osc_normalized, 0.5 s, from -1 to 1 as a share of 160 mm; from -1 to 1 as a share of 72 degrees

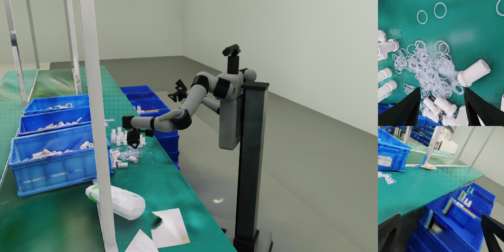R 561 -367 251, 97 -25 -1, -22 -88 42, 90. L 502 249 105, 18 -43 -88, -39 79 -47, 48. Base. Camera -439 1703 833, 37 -86 -34, -92 -39 0

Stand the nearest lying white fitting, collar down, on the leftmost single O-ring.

[0.000, 0.000, 0.000, 0.000, 0.000, 0.000, -0.99, -0.064, 0.188, -0.004, 0.260, -0.190, -0.280, -0.08, 0.000, 0.000, 0.000]
